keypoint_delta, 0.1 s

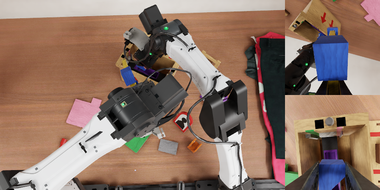R -7 753 423, -38 91 18, 55 7 83, 35. L -19 599 238, -11 77 62, -92 17 -37, 12. Camera 896, 0 93 36, 100 0 0

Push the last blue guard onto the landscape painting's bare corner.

R528470504492486532458487469 L501498502511496506489499498
